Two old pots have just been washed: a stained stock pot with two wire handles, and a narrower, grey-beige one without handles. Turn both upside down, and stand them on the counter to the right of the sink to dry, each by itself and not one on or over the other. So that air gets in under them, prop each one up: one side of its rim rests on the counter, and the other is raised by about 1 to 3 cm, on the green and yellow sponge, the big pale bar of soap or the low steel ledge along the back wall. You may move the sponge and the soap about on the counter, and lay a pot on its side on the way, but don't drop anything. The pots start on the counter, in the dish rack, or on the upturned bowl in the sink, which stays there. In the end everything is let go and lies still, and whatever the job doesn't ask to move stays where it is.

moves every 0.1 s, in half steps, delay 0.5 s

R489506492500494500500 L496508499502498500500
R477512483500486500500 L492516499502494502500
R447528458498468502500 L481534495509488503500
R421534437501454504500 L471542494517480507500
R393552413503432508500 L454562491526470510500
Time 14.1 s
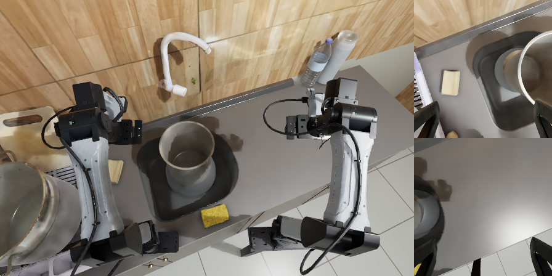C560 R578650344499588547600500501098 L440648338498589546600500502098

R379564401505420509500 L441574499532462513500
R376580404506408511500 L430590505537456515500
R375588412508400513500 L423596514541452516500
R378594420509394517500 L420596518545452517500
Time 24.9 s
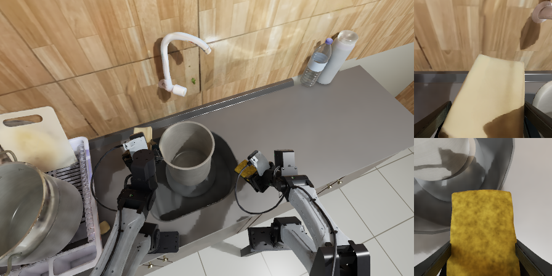C560 R549708331459579546577503563058 L449673343474537589595496530071

R658452633511554494490 L660490514491544507490
R661464627509550495490 L662506538493534507490
R664478620507548495490 L664516554497530505490
R672494605507548495490 L671530557500526500490
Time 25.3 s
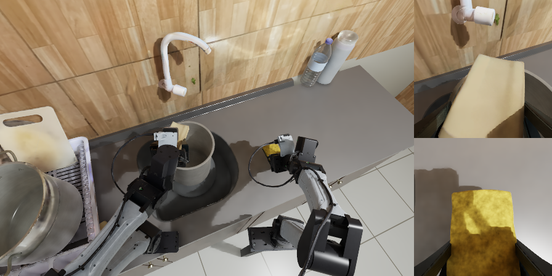C560 R576705349487579560598502519058 L479665342508541591600498493070

R679508598506548497490 L674538554504526497490
R685524583506548497490 L681550543505526495490
R690534574506548497490 L684560536505526495490
R690552553505548495490 L684578524505526495490
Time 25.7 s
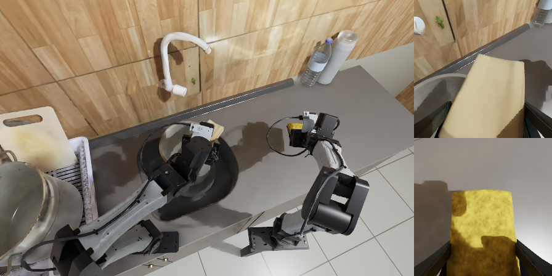C560 R600698371504577564600501493058 L506664345527547584595501469070

R691562543505548495490 L682592514505526495490
R674572526503544495490 L676612497503526495490
R658576516505540495490 L670626488503526495490
R616572506503532495490 L650632477503524495490
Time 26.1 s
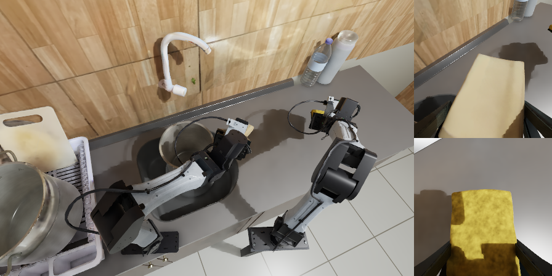C560 R628699387519575563596501471058 L533673353536549580591502458070

R585570503503524495490 L629634472503522495490
R551558502503516495490 L591616476504518497490
R531548505505512493490 L564598482504514497490
R521536507505508493490 L536570494504508497490
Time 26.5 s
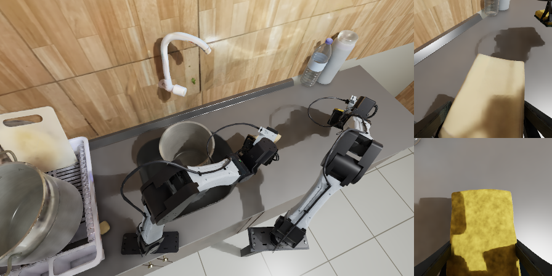C560 R656709394532574559587501452058 L562691354546548575585502447070

R519530505503508493490 L522552501503506495490
R514532500501508496490 L511538504
R512534496499508496490 L507532503
R512530496499508496524 L504530501500504502529
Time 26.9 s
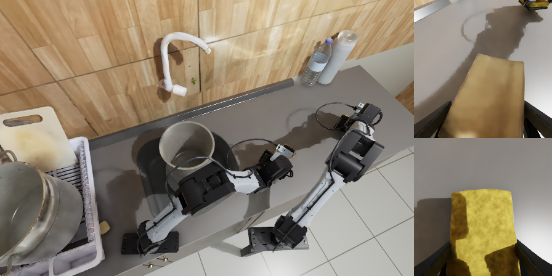C560 R668719394536575556582502443058 L581713349553548569579502438070

R510530496499508496524 L502530500499504504529
R509532495498508498520 L500534498499504506525
R507534493498506498500 L495542497498504510500
R505534493496506501500 L493548495496504513500
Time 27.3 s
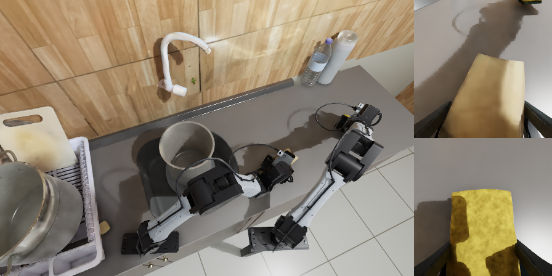C560 R669719395538573557582502443058 L584718348556546569578500437070

R501526494 L490550498496504513500
R502512498 L491548495496504513500
L493540495496504511500
L495524497497502507500
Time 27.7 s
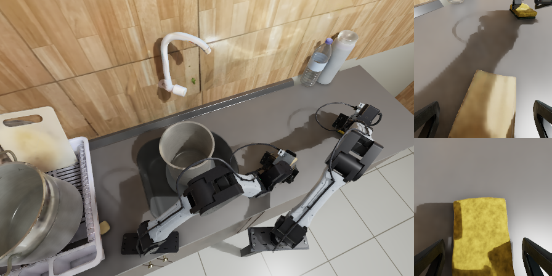C560 R670719395540572558582502442081 L585716348558542570578498437097

L496510499
L496504499
L496504501
L496502501
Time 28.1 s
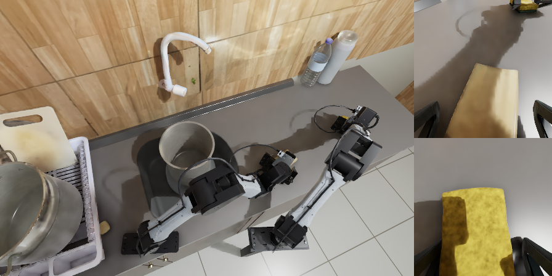C560 R670724394541573555580501440081 L585720348557544569577500436097

hold
hold
hold
hold
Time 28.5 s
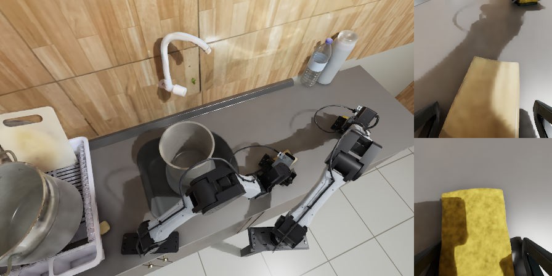C560 R670724394541573555580501440081 L585722348557546568576501435097

R496488501500498500505 L496490499
R494478499500498500505 L496480499
R488444498500498500511 L491444493
R479410497500498500509 L486410490
R448368494502494498509 L461352496502496498500
R422328494504492497505 L442306505503494495500
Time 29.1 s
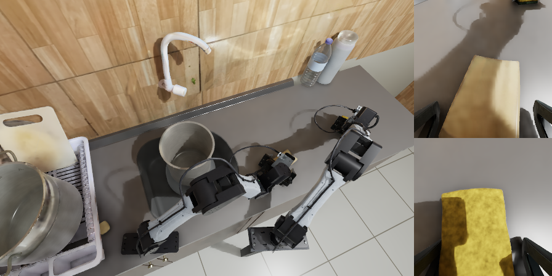C560 R670724394541573555580501440082 L585722347557546568576501435097

R372322485505486495500 L396292518504490497500
R335338479505480495500 L357304530500488502500
R302388452502476498500 L317344522498486510500
R296424435500474500500 L301376511494486515500
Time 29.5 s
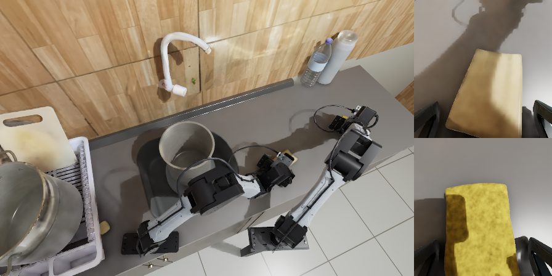C560 R668722393539575554580501441095 L582720346555550567576503435098

R301452416500472500500 L293408482491488520500
R312458410504472497500 L294422465491490520500
R314456424508468497500 L292444451489488518500
R313452440510462496500 L293460445489488518500
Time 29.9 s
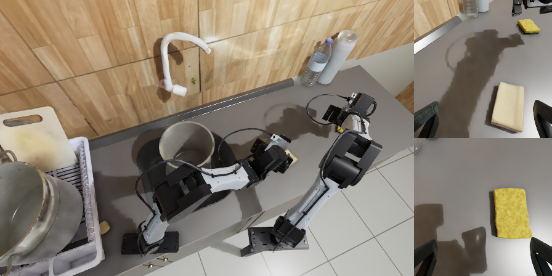C560 R647700392534573558586501449097 L567687350553546572580502440098

R302440460510454496500 L285484456485480521500
R294440463506450499500 L281498471479476523500
R292440449500446500500 L268508481473468524500
R297446430496444501500 L262514480467464523500
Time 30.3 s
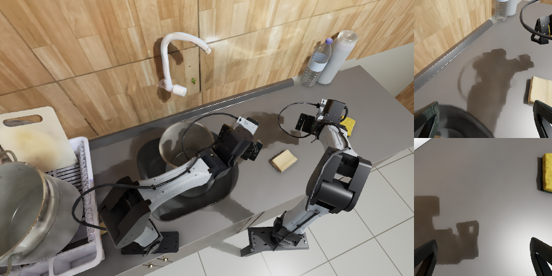C560 R611696377521577560594501465097 L533669351543550576586505449098

R313452403494444499500 L270508455464462518500
R327452387493446497500 L287492432465464509500
R341448387495446497500 L318480397470466501500
R350446396495448497500 L343476373471466494500
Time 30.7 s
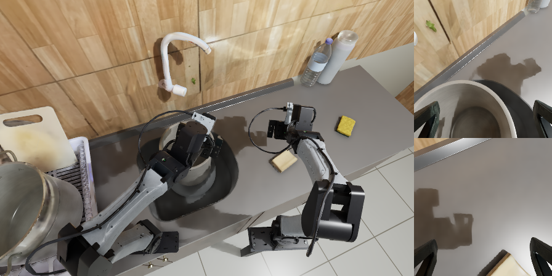C560 R575688371503574567600501495097 L496661348526555579593509463098

R346440421498450498500 L376474363474468488500
R337438440500452498500 L399472368479468483500
R318450451500454498500 L405466395484470478500
R309464453497454496500 L401460420490470475500
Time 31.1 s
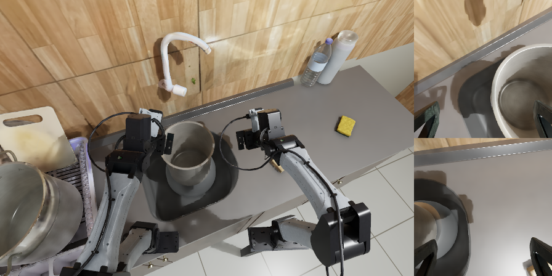C560 R540682357479575562595501531097 L454662345496570571599513492098

R323474444497458496500 L373456441496470476500
R339474440500464498500 L349462451502470475500
R389476450502476500500 L351470442509474478500
R425478463502484500500 L366470434514478484500
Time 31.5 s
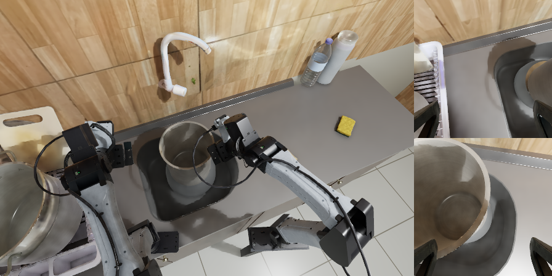C560 R510674344460576551580501560097 L426657325480578559597509521098

R471482484 L415470446515488492500
R494482499 L450474463514496496500
R505482505 L492482489510504496500
R505482503 L510484502508506499500
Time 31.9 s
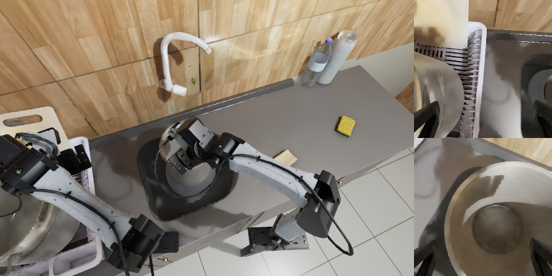C560 R479673334450578537561501579097 L397651313475583550588499548098

R503482506 L515486508508506499500
R501484504 L515486508506504499500
R503488504 L513486506506504499500
R502494502 L513486506506504501500
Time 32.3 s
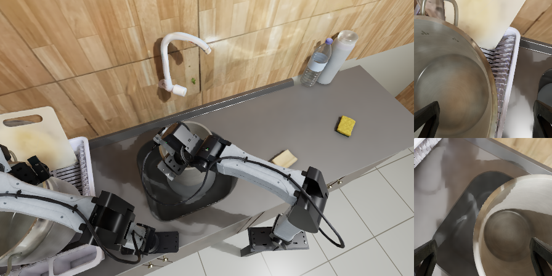C560 R472672330448579534556501583097 L379650303472583549581492559098

R502496502 L511486504506502501500
R502496502 L509490503
R500496502 L506490501
R500496500 L504492499
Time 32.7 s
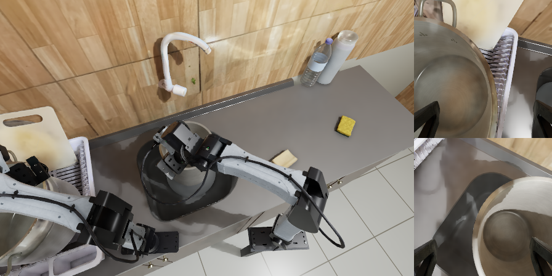C560 R472671330449578535557500582097 L379649303474582550581491557098

L504492499
L502494500
hold
hold
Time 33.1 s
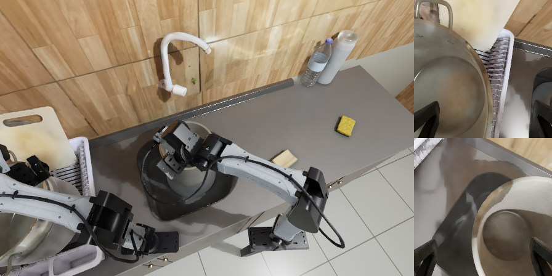C560 R472671330449578535557500582097 L380649304475581553582489556098

hold
hold
R496502503500500502495 L496508503498500500494
R493508505500500502495 L493514507498500500494
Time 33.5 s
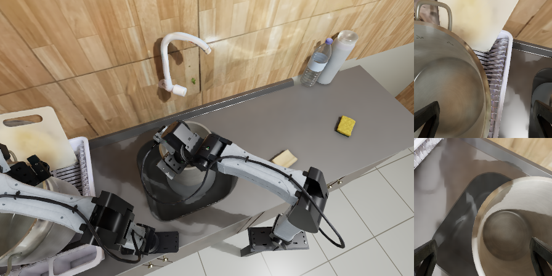C560 R472671330449578535557500582097 L381648304474581553582489556098

R481522511500500502480 L488532516500500500478
R472536514500500502483 L484550525500500500481
R466554517500500500476 L486564526500500498474
R466572517497500496484 L484562527500498502483
R476582512497500496482 L484558517499496504481
R483584509497500496490 L487556510499496506489
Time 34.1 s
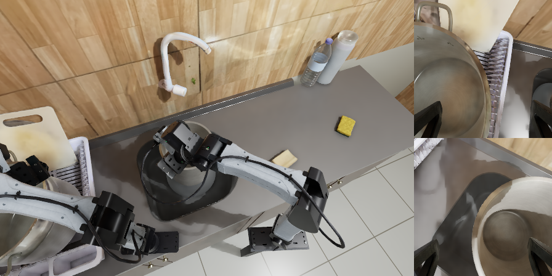C560 R472671331449578536557500582089 L380648304474580553582490556088

R491580505500500498486 L490552504499496506485
R491576505500500498491 L492552503497496507491
R492572503500500498489 L492540503497498507493
R494568503500500498493 L492528501497498507500
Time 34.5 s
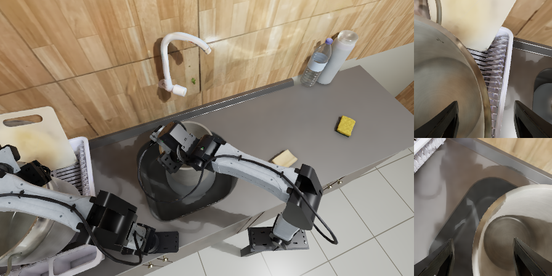C560 R468675333447577536557500582059 L380657307477581554582487555055

R494556501500500498495 L490516502
R496546501 L494514501
R496534501 L496512499
R498532498 L498514498
